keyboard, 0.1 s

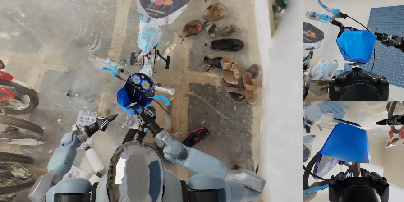R -64 1097 491, -63 -3 77, -77 1 -63, 25. L -177 1250 502, 87 -21 45, 41 -20 -89, 0. Camera 1748, 1 90 43, 100 -2 0

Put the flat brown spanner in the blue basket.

R> x20
